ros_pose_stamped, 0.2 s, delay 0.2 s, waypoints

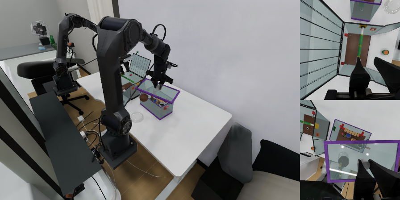R 328 -194 247, 17 17 -97, 31 -94 -11, 22. L 383 196 175, 9 -33 -94, -99 -15 -5, 42. Camera -149 -625 653, 55 57 -61, 72 -69 0
right_pose: {position: {x: 0.3282, y: -0.1945, z: 0.2473}, orientation: {x: -0.981, y: -0.152, z: -0.095, w: 0.071}}
right_gripper: {position: 0.0218}
left_pose: {position: {x: 0.3826, y: 0.1964, z: 0.1752}, orientation: {x: 0.743, y: -0.646, z: 0.144, w: 0.094}}
left_gripper: {position: 0.0423}

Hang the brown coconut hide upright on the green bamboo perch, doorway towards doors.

right_pose: {position: {x: 0.3440, y: -0.1575, z: 0.2482}, orientation: {x: -0.966, y: -0.221, z: -0.087, w: 0.103}}
right_gripper: {position: 0.0000}
left_pose: {position: {x: 0.3390, y: 0.1400, z: 0.1994}, orientation: {x: 0.828, y: -0.539, z: 0.148, w: 0.035}}
left_gripper: {position: 0.0554}
